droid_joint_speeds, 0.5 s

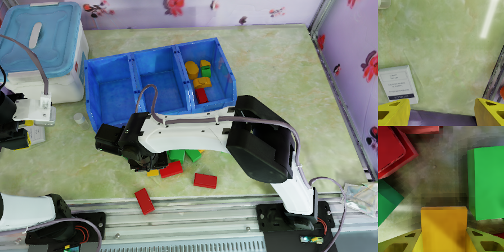R joints 71 122 92 -57 12 65, 165 81 28, 20 0 -98, 10 -99 2, 29. L joints 19 78 74 -86 0 99, 200 371 169, -1 0 -100, -99 -16 1, 51. Camera -106 -15 707, 50 -2 -87, -5 -100 0

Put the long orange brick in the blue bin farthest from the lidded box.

[-0.07, -0.14, 0.38, -0.51, -0.01, -0.06, 1.00, 0.00, 0.00, 0.00, 0.00, 0.00, 0.00, 0.45]
